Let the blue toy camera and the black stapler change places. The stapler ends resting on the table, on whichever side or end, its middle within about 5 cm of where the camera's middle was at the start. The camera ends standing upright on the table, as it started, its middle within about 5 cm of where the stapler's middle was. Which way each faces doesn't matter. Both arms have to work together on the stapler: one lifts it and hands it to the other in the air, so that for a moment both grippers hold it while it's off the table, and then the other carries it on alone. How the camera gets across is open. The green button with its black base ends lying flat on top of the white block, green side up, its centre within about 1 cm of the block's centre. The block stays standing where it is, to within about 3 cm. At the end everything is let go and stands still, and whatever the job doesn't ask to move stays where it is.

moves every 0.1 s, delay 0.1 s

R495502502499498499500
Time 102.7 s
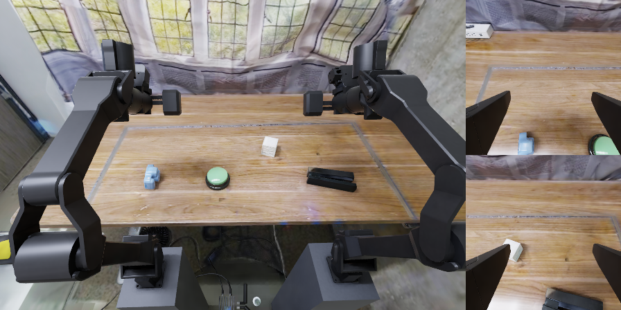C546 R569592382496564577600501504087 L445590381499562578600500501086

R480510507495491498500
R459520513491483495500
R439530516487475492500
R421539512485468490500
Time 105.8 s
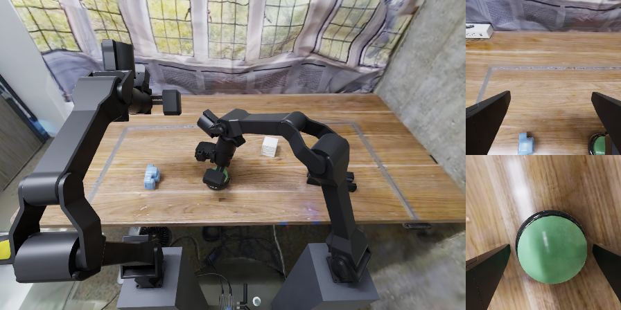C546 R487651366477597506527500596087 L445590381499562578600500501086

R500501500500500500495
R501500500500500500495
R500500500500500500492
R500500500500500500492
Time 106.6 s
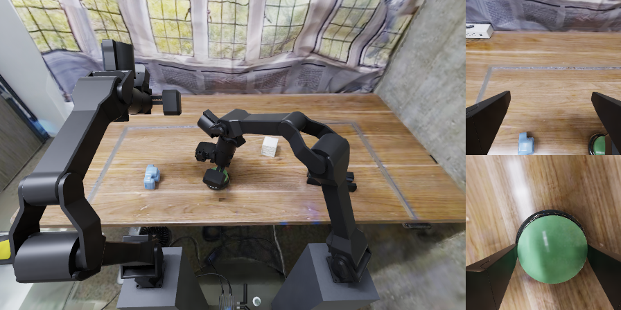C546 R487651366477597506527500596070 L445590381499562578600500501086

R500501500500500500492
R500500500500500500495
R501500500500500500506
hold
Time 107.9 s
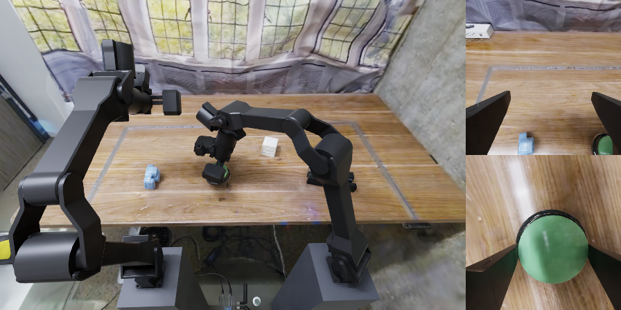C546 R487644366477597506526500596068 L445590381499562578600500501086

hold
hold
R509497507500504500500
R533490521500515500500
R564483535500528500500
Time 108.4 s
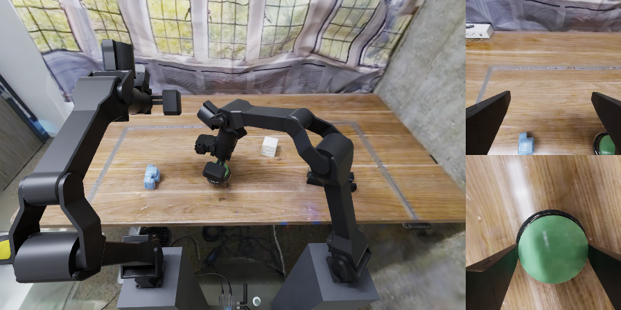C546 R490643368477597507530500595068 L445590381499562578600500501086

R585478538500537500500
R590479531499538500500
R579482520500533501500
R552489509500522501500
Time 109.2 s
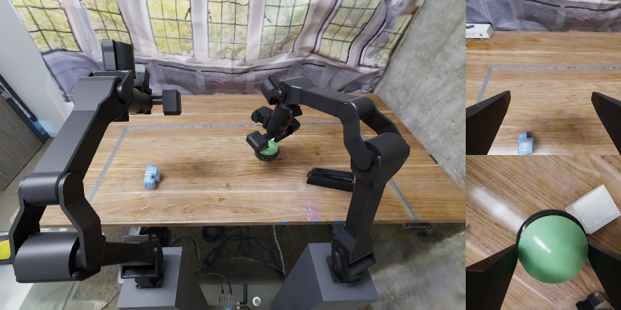C546 R531633382485597519580500560068 L445590381499562578600500501086

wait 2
L495516501494499500500
L483557500479496501500
L471600490463494500500
L467618474454493497500
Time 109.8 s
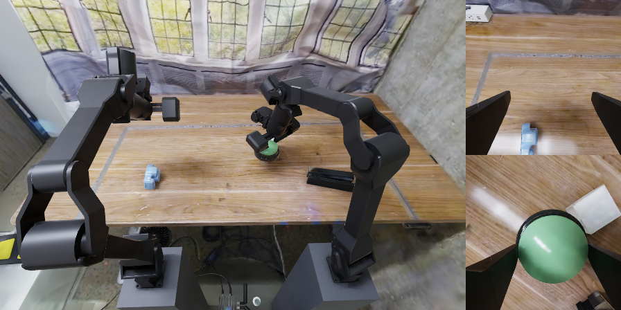C546 R531633382485597519580500560068 L439610380496580560600502505086

L472603462457494495500
L483566467470496496500
L494527484487498498500
L499505496
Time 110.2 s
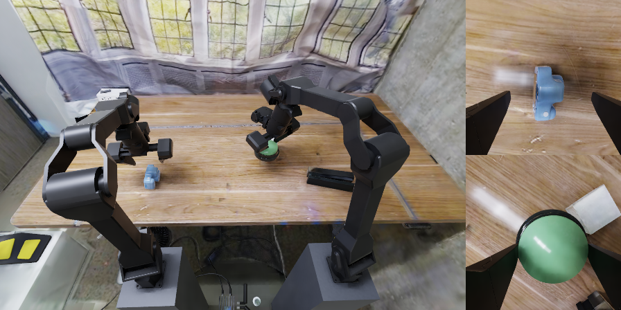C546 R531633382485597519580500560068 L431638368497598521599501510086

hold
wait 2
R502501505 L501503500
R504501510 L502506500500501500500
R504500512 L502507501500502500500
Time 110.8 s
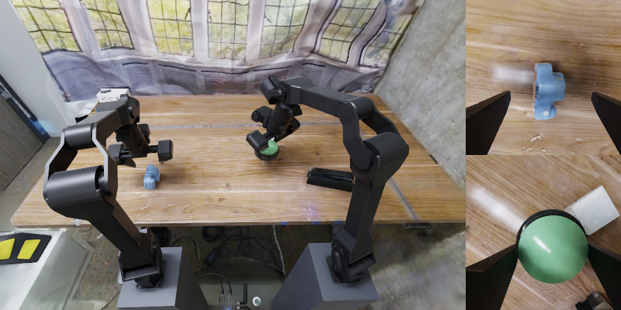C546 R531633384485597519580500560068 L432639368497598520599501510086

R504501512 L502508501500503500500
R504500512 L501508500
R504500512 L501508500499503500500
R504501512 L501507500
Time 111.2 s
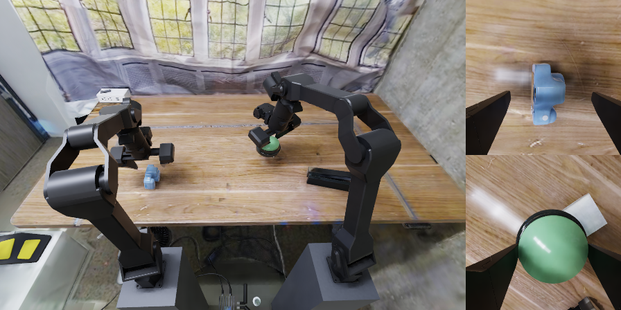C546 R533634389485597519580500560068 L432642368497598520600501508086

R504501512 L502508500500503500500
R504501512 L500508500
R504501511 L500508500500502500500
R504500512 L500509500499503499500
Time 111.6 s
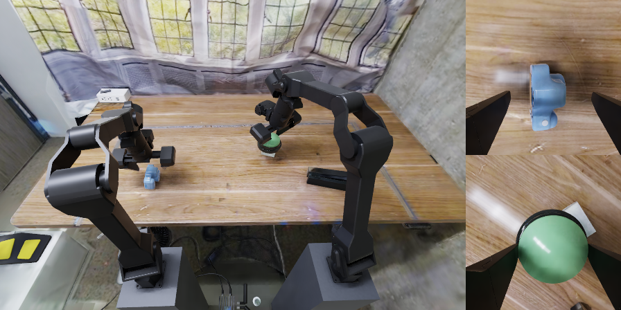C546 R535634394485597519580500560068 L432645368498598521600501505086

R505501512 L500508500
R504501512 L501507500500502500500
R504501512 L501508500500503500500
R504503511 L500509500
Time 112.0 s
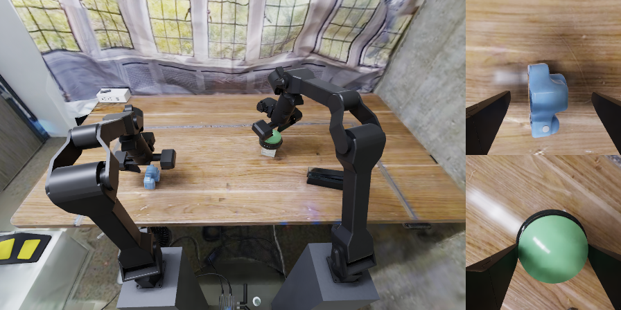C546 R537634399485597519580500560068 L433648368499598520600501501086

R504503511 L500508500
R503505508 L500507500500501500495
R502507505 L501506500500501500495
R500507502 L500504500500500500492
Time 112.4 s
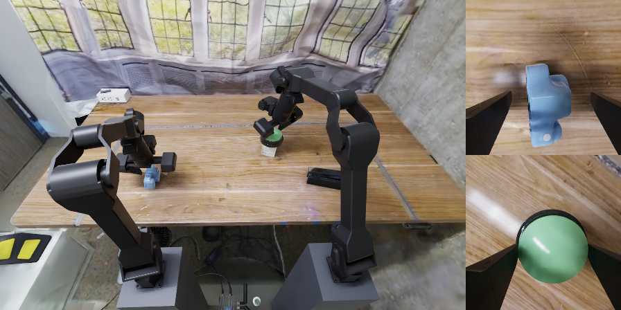C546 R538636402485597519580500559068 L432651368499598521600501500078

R500505501 L500504500500500500492
R500503500 L500504500500500500495
L500503500500500500494
R500500499500500500518 L501502500499500500492
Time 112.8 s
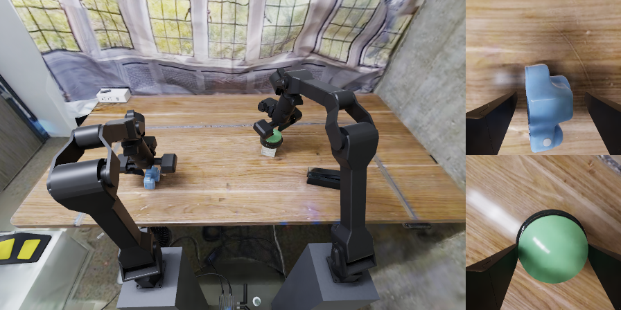C546 R538638403485597519580500560068 L432651368499598521600501500069

R500500499500500500518 L500501500499500500492
R500501499500499500511 L500500501500500500492
L500500500500500500492
L500500500500500500492
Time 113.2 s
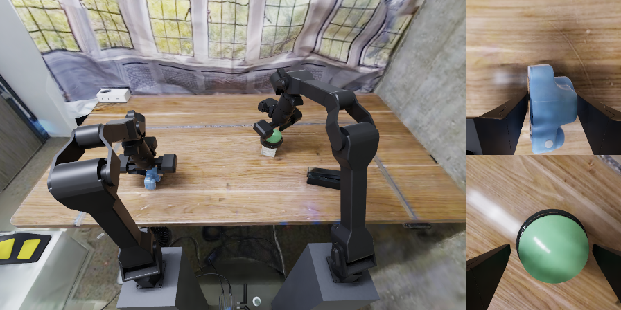C546 R538638403485597519580500560086 L433652368500598520600501499050

L500500500500500500492
L500501500500500500492
L500500500500500500492
L500501500500500500495
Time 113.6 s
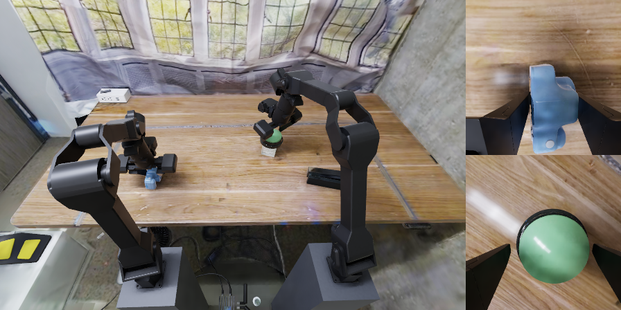C546 R538638403485597519580500560086 L433652368499598520600501499043

L500501500500500500492
L500501500500500500495
L500501500500500500495
R500495500 L500501500500500500506
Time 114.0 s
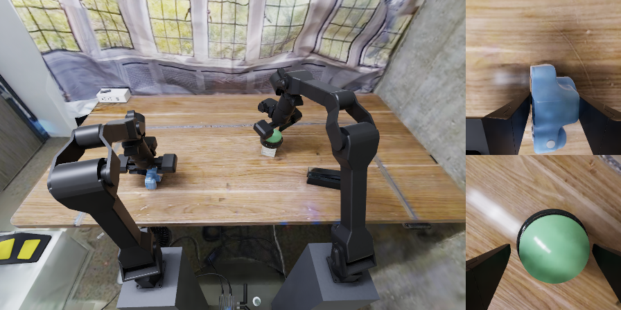C546 R538638403485597519580501560086 L433652368499598521600501499042

R500491500
R500492501
R500493500 L500497499
R500491499 L500493499
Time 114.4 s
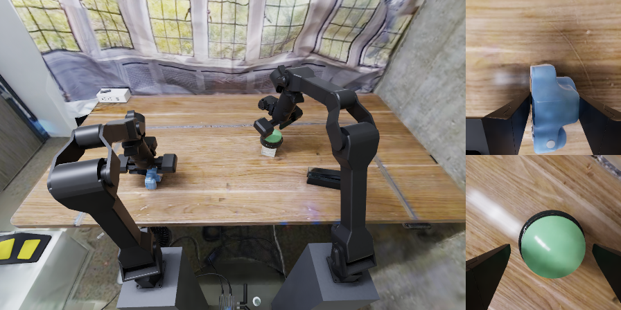C546 R538635403485597519580500560086 L433652368499598521600501499042

R500489500 L500490500
R500488500 L500489501
R500489500 L500490500
R500489499 L500490501
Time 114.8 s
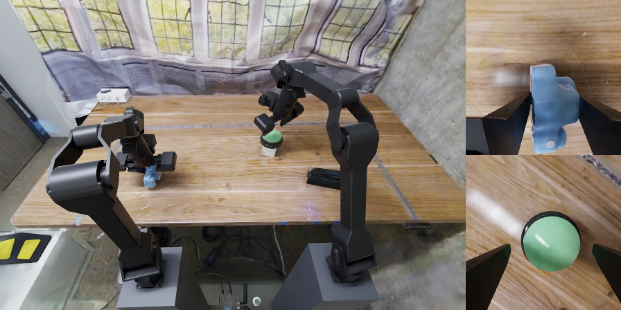C546 R538630403485597519580500560086 L433648368499598520600501499042

R500489499 L500490501
R500489500 L500489500
R500493500 L500493500
R500498500 L500497501
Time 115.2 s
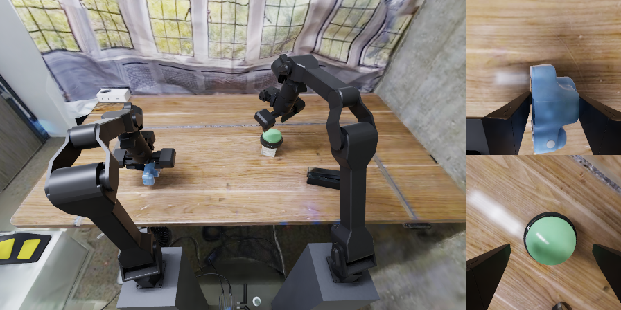C546 R538627402485597519580500560086 L433645368499598520600501499042

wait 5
R501500500500501500500
R504500500499504500500
R509502499498509501500
R514503497498513501500
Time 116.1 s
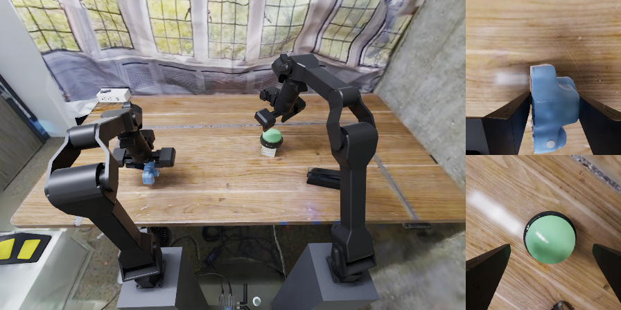C546 R539627402485597519582501558086 L433644368499598521600501499042

R517504495497517502500
R522504494496521502500
R525505493495524503500
R527506491495526503500
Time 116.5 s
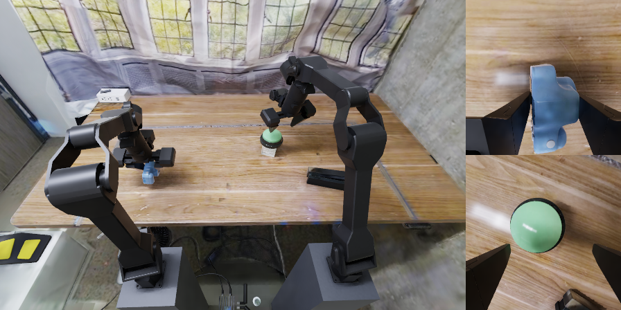C546 R548628400488598517595506531086 L433644368499598521600501499042

R529507489495529503500
R530507487495531503500
R532508485495533503500
R532509483495535503500
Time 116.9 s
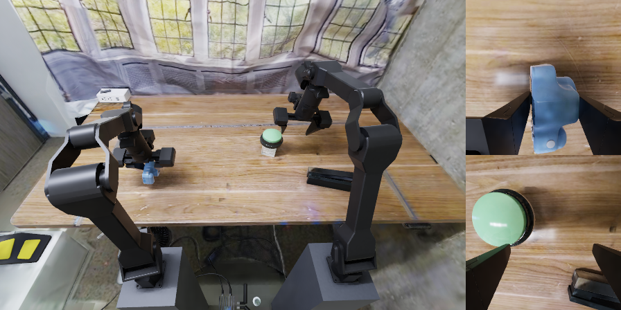C546 R558631395491598515599510495086 L433644368499598521600501499042

R532509482495536503500
R532510480495536503500
R531509478495537503500
R529509477495537502500
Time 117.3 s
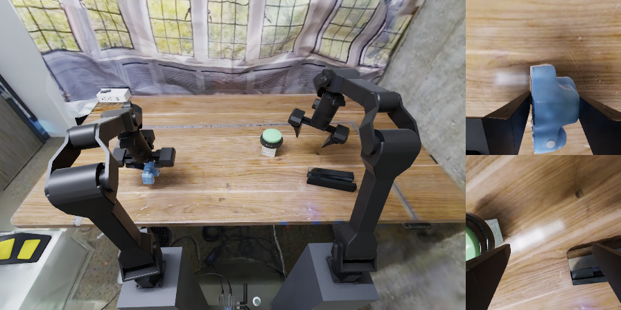C546 R572635386495599511580511442086 L433644368499598521600501499042

R526510475495536502500
R525510475496535502500
R523511475496534502500
R521510476497533501500
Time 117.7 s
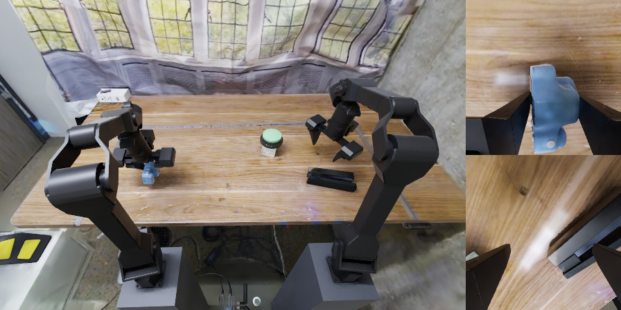C546 R581638377497600507548507413086 L433644368499598521600501499042

R519509476497531501500
R516508477497528501500
R514508479497526501500
R511507482498523500500
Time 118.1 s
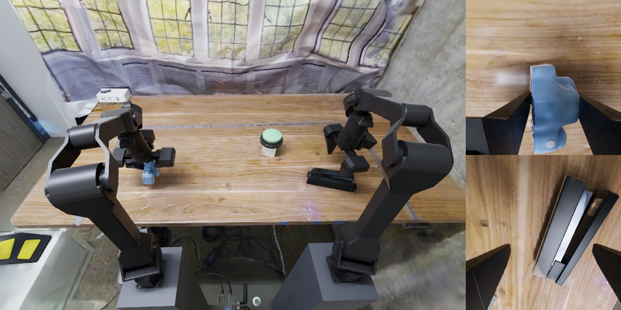C546 R588642367498600502504502400086 L433644368499598521600501499042

R509506485498519500500
R507505487498515500500
R505504490499511500500
R503502494500507500500
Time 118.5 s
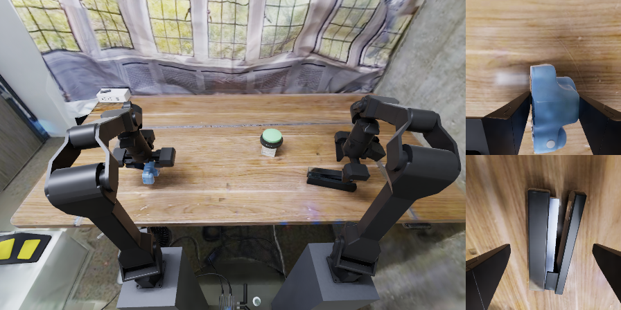C546 R591643362499600500483500401086 L433644368499598521600501499042

R501501498
hold
hold
hold
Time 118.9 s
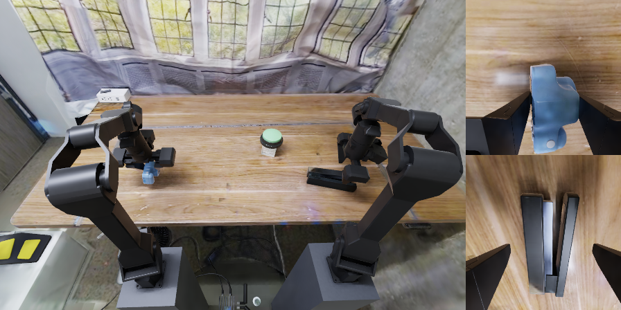C546 R591644361499600500479500402086 L433644368499598521600501499042

hold
L503501500
L511500503499502500500
L523501505499504501500
L535501508499507501500
L546502507499508502500
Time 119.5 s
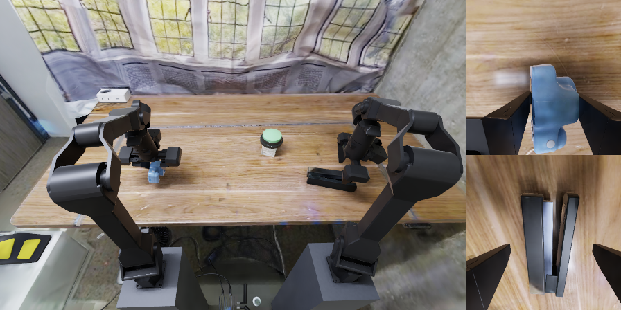C546 R591644361499600501479500402086 L439645370499598520600502495042

L554502506499509502500
L560502502499510503500
L564502497500511503500
L566502492501511503500
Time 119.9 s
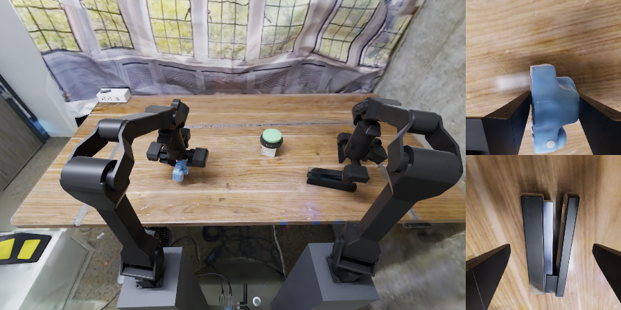C546 R591644361499600501479500402086 L465646370498598519598506480042

L565502487501511503500
L562501482502510503500
L557501479502510503500
L550501477502509502500
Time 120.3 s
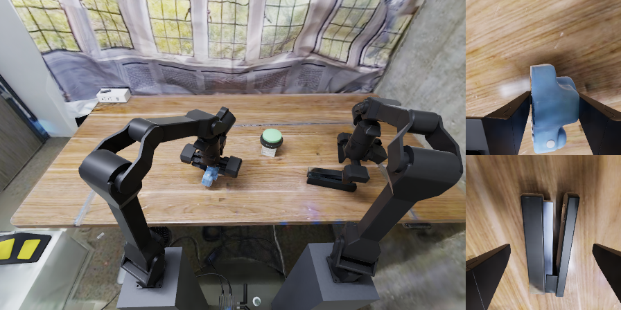C546 R591644361499600501479500402086 L487646364497598521594510467042

L540501479502507501500
L529501483501505501500
L516501490
L506500497
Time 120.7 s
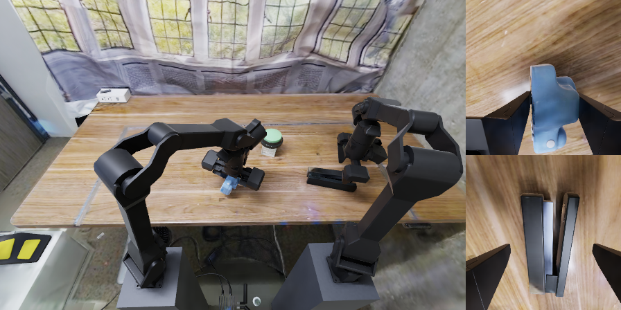C546 R591644361499600501479500402086 L502647356497597523590513458042

hold
hold
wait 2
R500505500 L501506500
R500510500 L500511500
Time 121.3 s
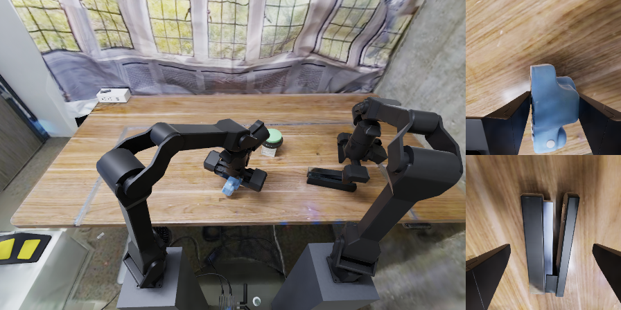C546 R591644361499600501479500402086 L502647356497597523590513458042

R500512501 L499513500
R499513501 L500511500
R500513501500501500500 L500509500
R500513501 L500506500
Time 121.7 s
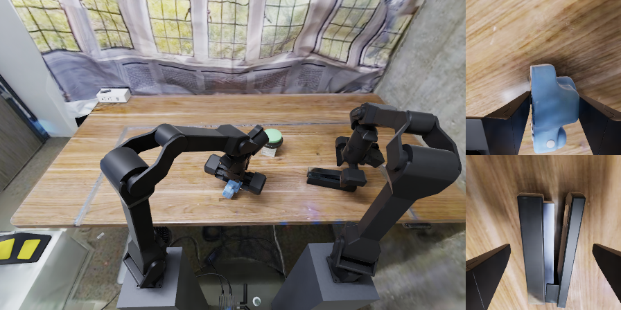C546 R591649361499600501479500402086 L502651356497597523590513459042

R500513501 L499504499500501500514
R499513501 L499503499
R500510501 L499502499500500500496
R500508500 L500500500500500500492
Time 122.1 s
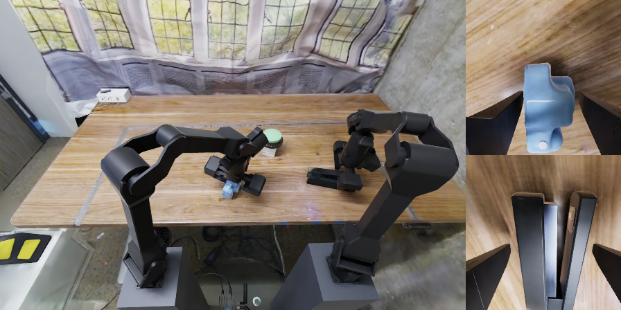C546 R591654362499600501478500402086 L502653356497597524590513458051

R500506501
R500506500
R500503500500501500495 L500500500500500500535
R500501500500501500495 L500500500500500500535
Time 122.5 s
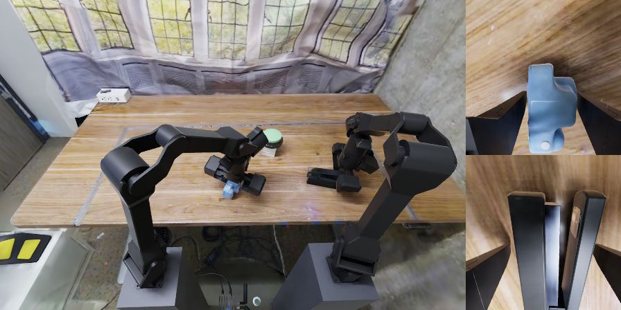C546 R591656362499600501478500402084 L502652356497597524590513458057

R500500501500500500492 L500500500500500500522
R500500501500500500492
R500500500500500500492
R500500500500500500492
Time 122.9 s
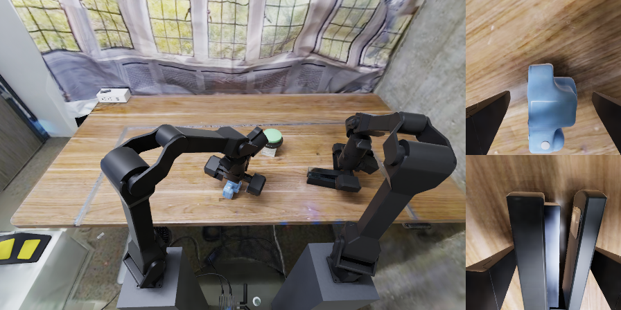C546 R591656362499600500478500403069 L502652356497597524590513458086

R500500500500500500492
R500500500500500500492
R500500500500500500495
R500500500500500500495
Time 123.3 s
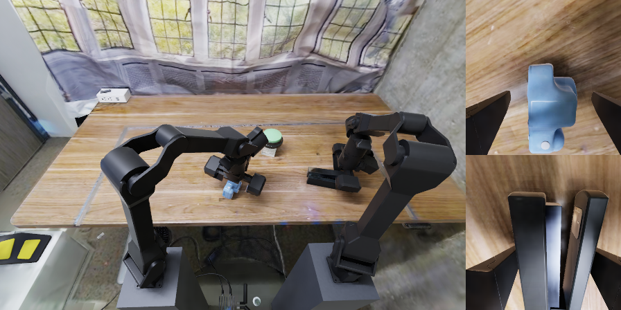C546 R591656362499600500478500403061 L502652356497597524590513458086

R500497500500500500492 L500495500
R500494499500500500495 L500490499
R500492500500500500495 L500487500
R501492501500500500495 L499487500
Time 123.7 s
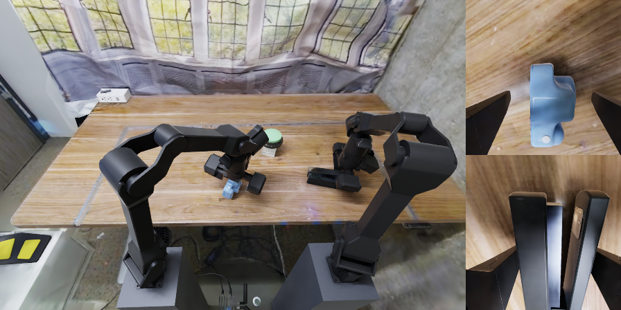C546 R591655361499600500478500403060 L502650356497597523590513458086

R501492501500500500506 L500487500
R500491501 L500486499
R500492500 L500486499
R501492501 L500487500
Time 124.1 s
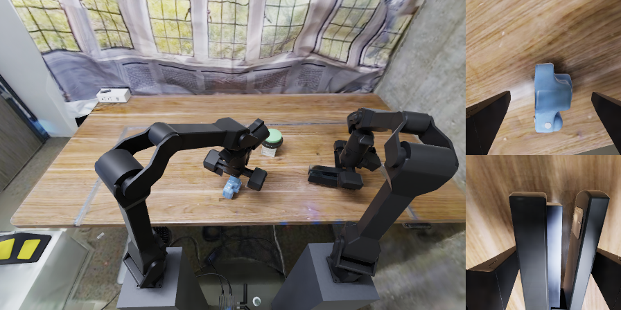C546 R591652362499600500477500403060 L502645356497597523590513458086

R501491501 L500487500
R500491501 L500487500
R500495501 L500491500
R500498501 L500497500
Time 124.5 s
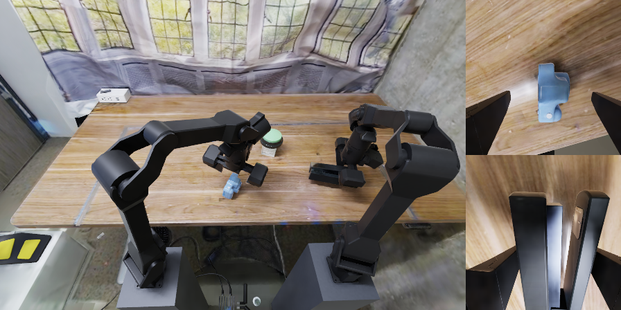C546 R591649362499600500477500403060 L502640356497597524590513458086

hold
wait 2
L502500499501501499500
L508498496504504496500
L515496492508509492500
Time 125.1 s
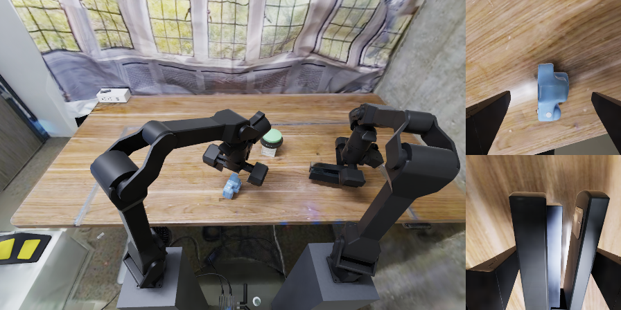C546 R591649362499600500477500403060 L503639356499597526590512457086

L522493487511513489500
L527491483513516486500
L528488479514517484500
L527486476515518483500
